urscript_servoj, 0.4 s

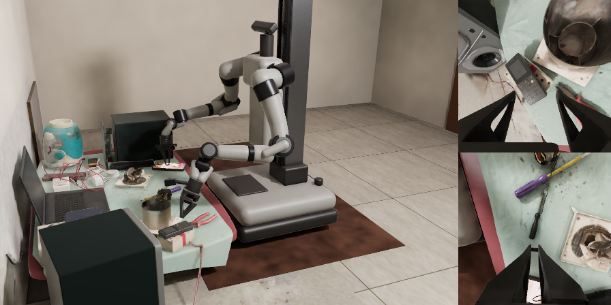R joints 18 47 3 -121 -29 21 -78, 423 -256 97, 7 34 -94, 98 -21 0, 12. L joints 9 28 -7 -117 -9 70 -15, 499 280 102, 46 12 -88, -29 -91 -28, 73. Torso joints 158. Base. Camera 881 1695 873, -35 -87 -34, -93 37 0
servoj([0.3082, 0.8228, 0.0544, -2.1088, -0.5062, 0.3614, -1.3550]) # right
rq_move(221) # right
servoj([0.1591, 0.4961, -0.1155, -2.0381, -0.1521, 1.2130, -0.2685]) # left
rq_move(49) # left
set_torso([0.158])
set_base([0.000, 0.000, 0.0000])

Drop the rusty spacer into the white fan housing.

servoj([0.2543, 0.8293, -0.0387, -2.1909, -0.5174, 0.5177, -1.3531]) # right
rq_move(255) # right
servoj([0.1400, 0.6063, -0.1985, -2.0636, -0.1730, 1.1894, -0.3133]) # left
rq_move(46) # left
set_base([0.000, 0.000, -0.0001])
